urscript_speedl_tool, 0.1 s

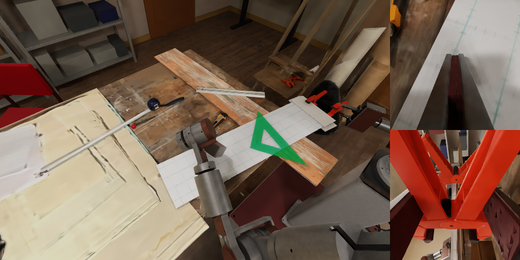R 795 720 698, -85 -4 53, -7 100 -5, 45. L 90 688 459, 41 77 49, 77 0 -64, 0. Camera 725, 0 79 61, 100 0 0

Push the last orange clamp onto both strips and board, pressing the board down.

speedl(in_tool([-0.051, 0.000, 0.030, 0.00, 0.00, 0.00]), a=5) # right
rq_move(255) # right
speedl(in_tool([-0.008, 0.000, 0.010, 0.00, 0.00, 0.00]), a=5) # left
rq_move(255) # left
